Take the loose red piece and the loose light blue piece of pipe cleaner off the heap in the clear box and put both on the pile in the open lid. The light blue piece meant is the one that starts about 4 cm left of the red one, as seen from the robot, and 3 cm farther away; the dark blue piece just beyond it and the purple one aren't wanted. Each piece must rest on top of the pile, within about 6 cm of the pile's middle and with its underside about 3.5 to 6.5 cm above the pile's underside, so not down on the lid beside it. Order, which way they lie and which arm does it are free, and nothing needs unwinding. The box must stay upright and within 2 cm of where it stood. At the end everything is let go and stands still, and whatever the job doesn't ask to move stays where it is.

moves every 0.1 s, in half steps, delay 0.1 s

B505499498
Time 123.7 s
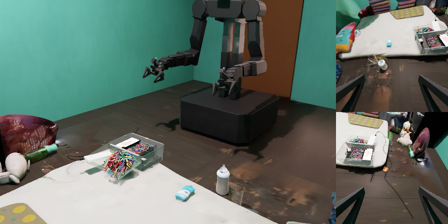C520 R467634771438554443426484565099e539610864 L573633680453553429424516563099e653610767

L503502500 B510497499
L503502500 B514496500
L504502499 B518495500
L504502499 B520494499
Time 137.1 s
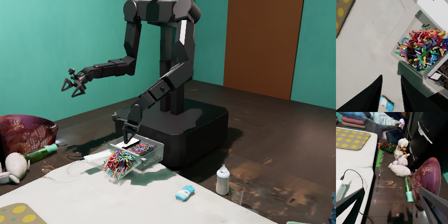C520 R353634692438554443426484565099e426610784 L448670602469593482510522597033e519589648

L494526505511524470500
L510512502507510478500
L512534495502502493500e432474495
Re494518500 L517524501504510483500e438476492
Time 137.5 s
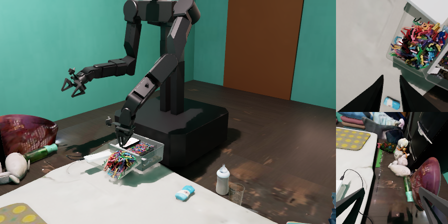C520 R353633692438555443426484565099e426611785 L444675602478597490527516595029e499578642

L512518511507506484500
R497510503 L489512493
R497512503 L495520497
R497508503 L497522500
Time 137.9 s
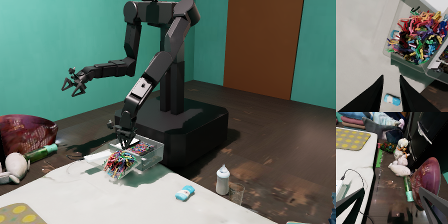C520 R354633692438554443426484565099e426613785 L446677603485599493530511595029e493576641

R496506501 L497526500
R494504502 L497522500500502497500
R493504501 L497502500502510490500
R493504501 L495502497502510493500e490512495
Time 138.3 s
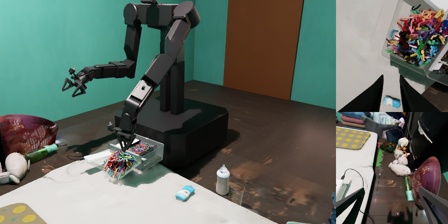C520 R354633692438554443426484565099e425616785 L447680604488599496533508594029e493579641

R493504501 L487506490
R492500499 L484516500
R492500499 L491522502
R493500498 L491518502
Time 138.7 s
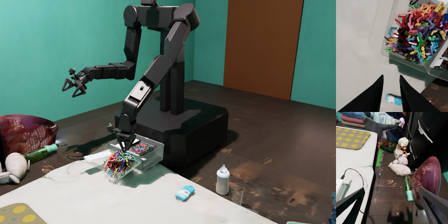C520 R354634692438555443426484565099e425618785 L447681602489599495535509593029e492580640

R493500498 L490504503502506496500
R496502501 L490504503502506496500e477500498
L490504498
R496498501 L493516495
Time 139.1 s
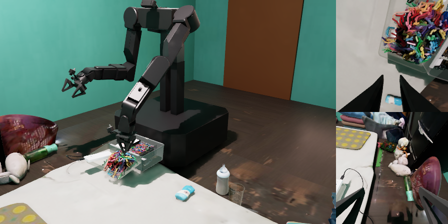C520 R354634692438554443426484565099e424621785 L447682603491600496537507593029e490581640

R494502500 L495506497502506496500
R494502500 L493506498502506496500
R494504500 L488508486
R496504501 L492514491
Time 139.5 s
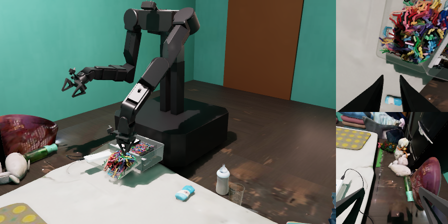C520 R354633692438554443426484565099e424624784 L446683604492600498539505592029e489583640

R496504501 L495506497499506496500
R498504501 L495506497499506496500e483504499
L486510493e484506500
L489508496
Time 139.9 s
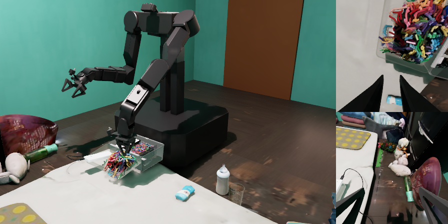C520 R354634692438554443426484565099e423626784 L447685603494600498541504591029e489584640

R497498500 L496502501500504497500
L498506501
L493506495e489506499
L493502495500504497500e486504499
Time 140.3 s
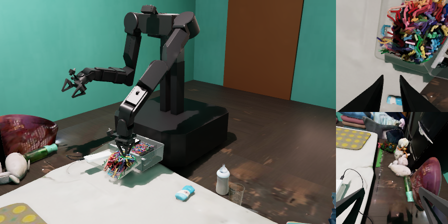C520 R354634692438554443426484565099e422628784 L446687604494600499542504591029e487586640

R498496501 L500506494499506493500
R494496500 L489502491499504498500
R496506501 L493512498
R498510504 L492516497
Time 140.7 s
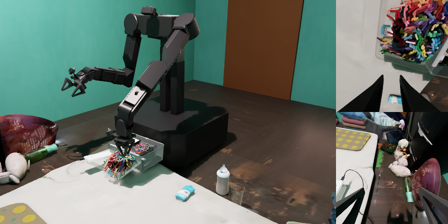C520 R354633691438554443426484565099e421630783 L446687603498600499545502589029e486586639

R500506503 L492508497500506497500
L492510497500506497500
L486504493497506497500
R498504501 L490512498
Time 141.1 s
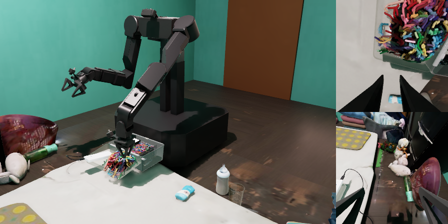C520 R354633691438554443426484565099e421633783 L447688603500600500547500588029e486588639

R498508501 L486510499
R498504501 L490508498
R497502503 L492502497
L495496497
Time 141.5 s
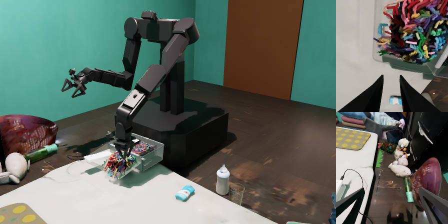C520 R354634691438554443426484565099e420635783 L446690603501600500548500588029e485590639

R497498503 L495494497
L495494497
L496496498
hold
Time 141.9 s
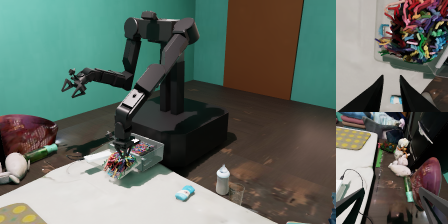C520 R354634692438554443426484565099e420635783 L445689603500600500548500588029e484590639

hold
hold
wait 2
L499502498e500502500
L494502492496502501500e507506499
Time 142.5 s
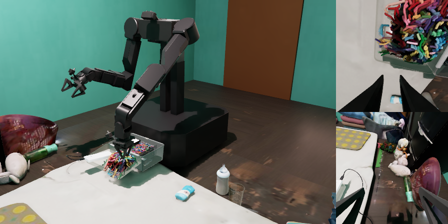C520 R353634692438554443426484565099e420635783 L446689602502600499549500587029e485590639

L482504491492502506500e514514498
L463504500493498514500e524520498
L465506499485504510500e531524497
L478510495477516504500e541532496
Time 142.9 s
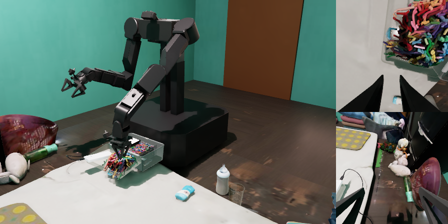C520 R353634692438554443426484565099e420635783 L437687601493599492546510588029e487592639

L504518499476518499500e556538495
L488516526485510507500e560540496
L482512550485516507500e558540500
L475514582493514511500e559540502
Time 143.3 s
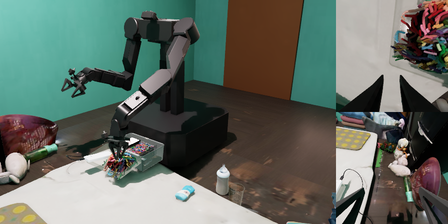C520 R353634692438554443426484565099e420635783 L435689603491597478551524583029e495598639

L492518599494516505500e562540505
L507520620501514504500e565538505
L521520639507514502500e566536507
L536516650513514500500e566532507
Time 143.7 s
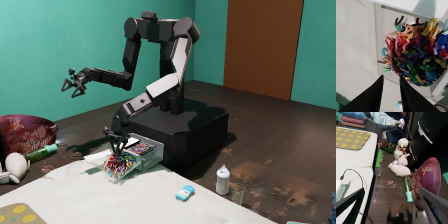C520 R353634692438554443426484565099e420635783 L435691619488596476555527579029e504603640

L550514660516512497500e565530508
L560508659517510496500e562526511
L570504659520512493500e559524510
L575498646521510490500e553520510
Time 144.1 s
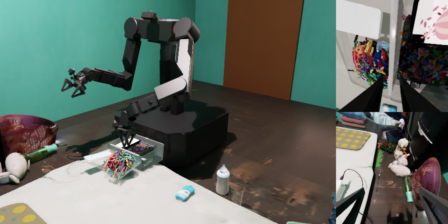C520 R353634692438554443426484565099e420635783 L444693647492599485559517579029e515608641

L571494629521508490500e546516508
L562490607518508493500e539512506
L554490582513506494500e532510504
L540494553509504495500e524506503
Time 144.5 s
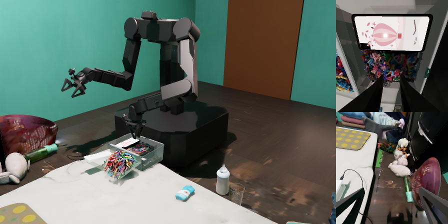C520 R353634692438554443426484565099e420635783 L456692670499600497563503578029e521611642

L523500530506502498500e515506503
L514502517
L514502514
L514502514
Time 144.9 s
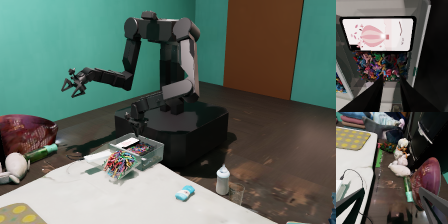C520 R353634692438554443426484565099e420635783 L457691672499600498563502577029e523611643

L514502514
L512502508
L505500503
hold
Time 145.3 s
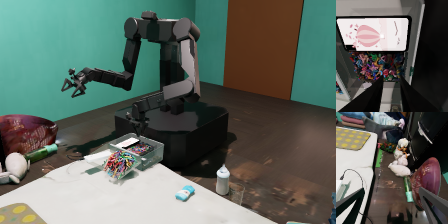C520 R353634692438554443426484565099e420635783 L459692673500600499564501577029e524611643

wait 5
L502510499
L503522500
L505538496
L508550494
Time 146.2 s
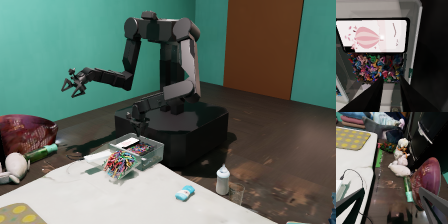C520 R353634692438554443426484565099e420635783 L459694674498600500563501577029e524612644

L505542496
L498532501
L496528501
L499528498
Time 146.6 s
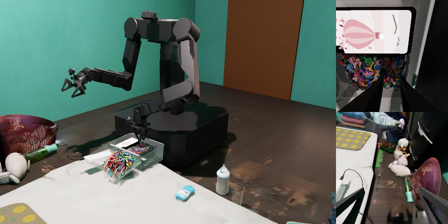C520 R353634692438554443426484565099e420635783 L460700673499600500563501578029e523613645

L500524500
L497522500
L497520500
L497522500
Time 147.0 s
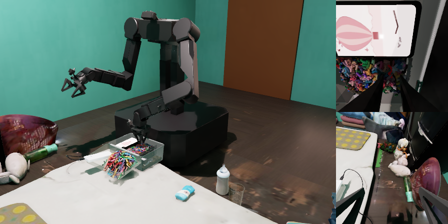C520 R353634692438554443426484565099e420635783 L460703673499600500563500578029e522614646

L498516501
L498514501
L496514501
L497512500
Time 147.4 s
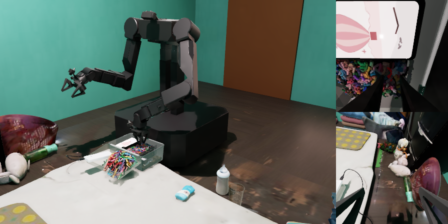C520 R353634692438554443426484565099e420635783 L460705673500600500563500578029e521615646

L497508500
L497506500
L497506500
L497506500
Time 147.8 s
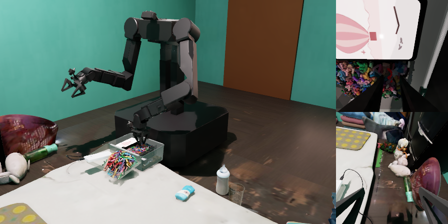C520 R353634692438554443426484565099e420635783 L460706673500600499563500578029e521615647

L497504503
hold
hold
hold
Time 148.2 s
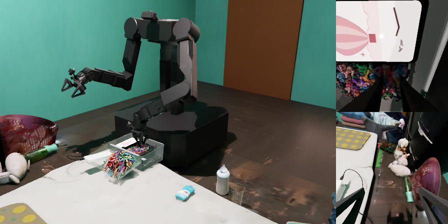C520 R353634692438554443426484565099e420635783 L460706673500600499563501577029e520615647

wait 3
L500502500
L500506500
L500504500503500500478
L500502500503500500478
L503502497500500500491
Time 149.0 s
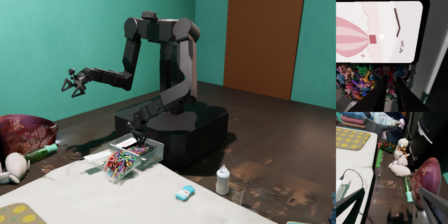C520 R353634692438554443426484565099e420635783 L460707673499600500563501577012e520615647

L504502499
L504500499
L504500499
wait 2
L503488497
L502476499
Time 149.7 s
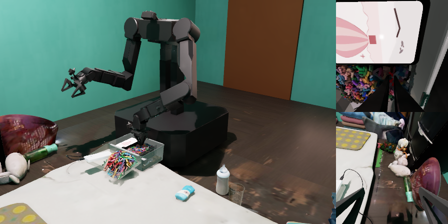C520 R353634692438554443426484565099e420635783 L460707673499600500564500577008e520615647

L494448492
L486422480
L460414447500500506500
L432410414498498510500
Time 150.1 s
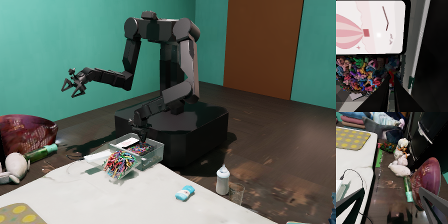C520 R353634692438554443426484565099e420635783 L463700674504600502564496577008e522613645

L424434402495496510500
L442462407495496507500
L456484417
L466486448
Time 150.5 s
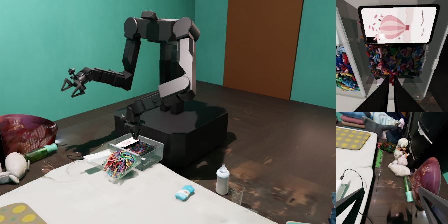C520 R353634692438554443426484565099e420635783 L453691659501600501564498577008e518606639

L455486447
L449490441
L444490419
L457486437494496502500
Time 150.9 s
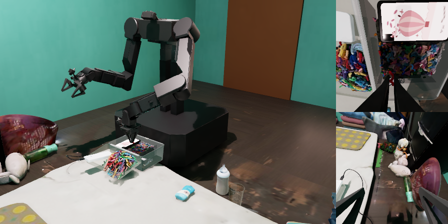C520 R353634691438554443426484565099e420635783 L446691649500600502564498577008e511603638

L467492446
L471498457
L467496452
L467490455
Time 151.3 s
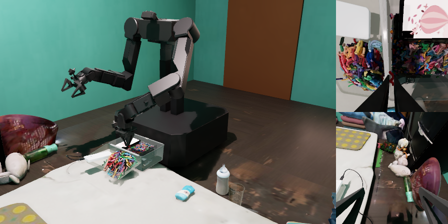C520 R353634692438554443426484565099e420635783 L443693642501600502563498577008e505601637

L473490462
L478490468
L477488473
L477488473
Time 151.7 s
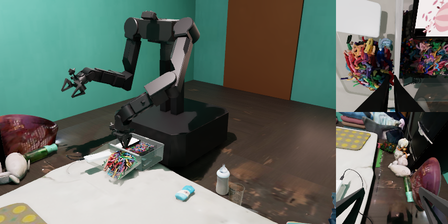C520 R353634692438554443426484565099e420635783 L441694638501600501563498578008e500599638

L475490474
L475490474
L478488477
L482484481
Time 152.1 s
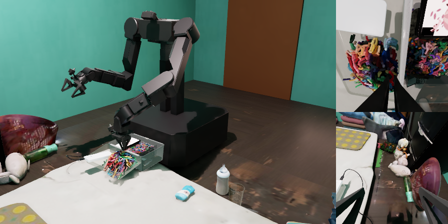C520 R353634692438554443426484565099e420635783 L440695636501600501563498578008e498599638

L484482485
L484482487
L483482486
L481482487
L485486489
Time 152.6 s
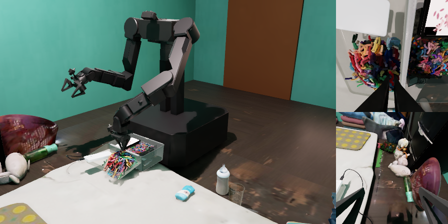C520 R353634692438554443426484565099e420635783 L439694635501600501563499578008e497598638

L492494496
hold
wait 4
L497506500
L493514501
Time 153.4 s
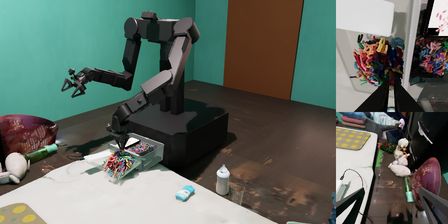C520 R353634692438554443426484565099e420635783 L438694634500600500563500578008e496597638

L494518502
L498518504
L504518499
L507514499
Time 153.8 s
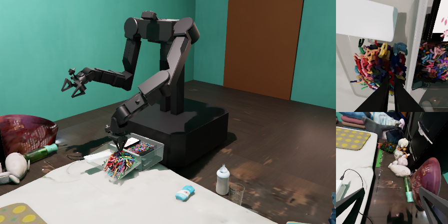C520 R353634692438554443426484565099e420635783 L435697634499600500563501578008e492598640

L507516502
L505518503
L507516505
L507512505
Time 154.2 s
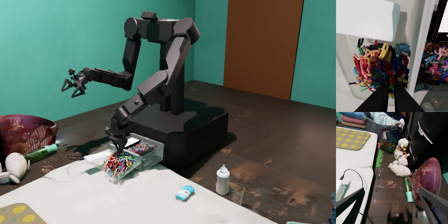C520 R353634692438554443426484565099e420635783 L435698634499600499563501578008e490598641

L508512504
L510512505
L508508506
L508506506
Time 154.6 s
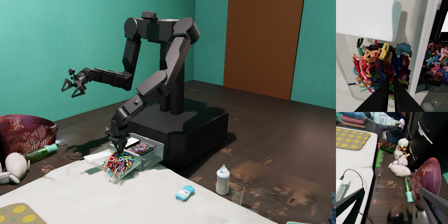C520 R353634692438554443426484565099e420635783 L435699633499600499563501578008e490599642

L508506506
L506506508
L504504505
L504504505
L504504505
L504504505
L504504505
L503502503
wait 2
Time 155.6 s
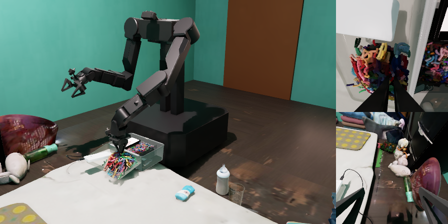C520 R353634692438554443426484565099e420635783 L436700634500600499563500578008e490599642

hold
L500500500500502500513
L500500500500502500513
L500500497500500500508
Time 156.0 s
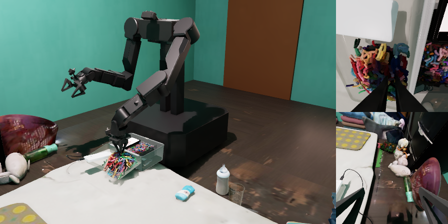C520 R353634692438554443426484565099e420635783 L436700634500600500563500577019e490599642

hold
hold
hold
L497498500500500500517
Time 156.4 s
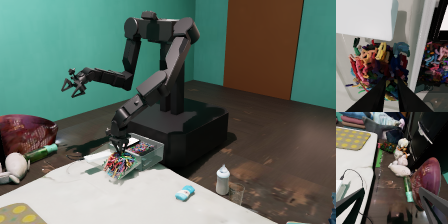C520 R353634692438554443426484565099e420635783 L436700634500600500563500578019e490599642

L497498500500500500517
L499498498500500500509
hold
hold
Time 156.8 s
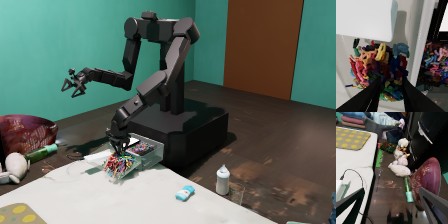C520 R353634692438554443426484565099e420635783 L436700634500600500563500577035e489599642

hold
L497494497
L497492497
L497486500
L498478501
L498460510
L506448508
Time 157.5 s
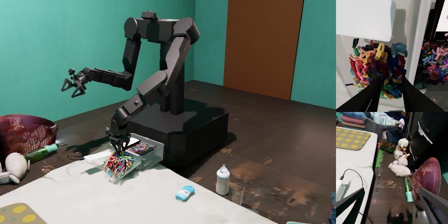C520 R353634692438554443426484565099e420635783 L436698635502600500563499578035e491599641

L524450522501492504489
L535454541502482506489
L531474552507490505494
L539492561507490505500
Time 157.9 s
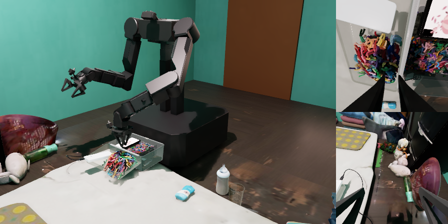C520 R353634692438554443426484565099e420635783 L441689637502600498555501583024e505599636

L542490559504480505500
L552490571507480505500
L560500564504480502500
L556504566504480502500
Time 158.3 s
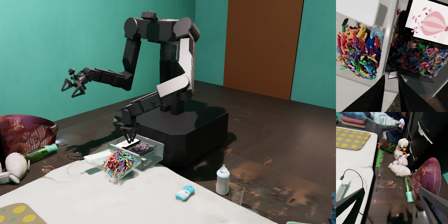C520 R353634692438554443426484565099e420635783 L452689647501600498539502592024e519605638

L549504564505480503500
L533500545505490503500
L529506531504492502500
L524510522500486503500
